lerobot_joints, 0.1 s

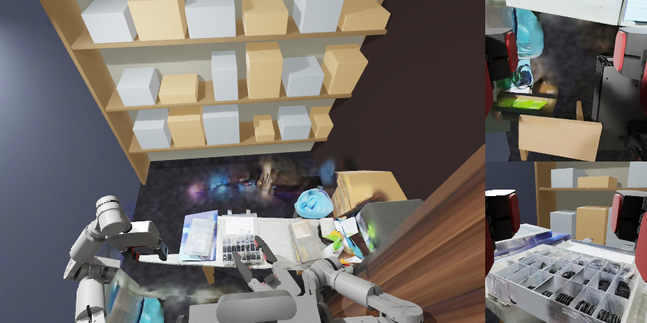R joints -53 113 77 79 -9 -131 -16, 395 -7 123, 86 50 10, 50 -86 0, 106. L joints -148 -62 126 -113 -73 133 -65, 376 428 144, -1 0 -100, -4 -100 0, 106. Camera -47 22 1266, 65 -3 -76, -7 -100 -2
{"right_j1.pos": -53.0, "right_j2.pos": 112.8, "right_j3.pos": 77.4, "right_j4.pos": 78.9, "right_j5.pos": -9.5, "right_j6.pos": -131.3, "right_j7.pos": -15.8, "right_grip.pos": 100, "left_j1.pos": -148.0, "left_j2.pos": -62.4, "left_j3.pos": 126.1, "left_j4.pos": -112.5, "left_j5.pos": -72.5, "left_j6.pos": 133.3, "left_j7.pos": -64.8, "left_grip.pos": 100}

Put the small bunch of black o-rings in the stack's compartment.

{"done": true}
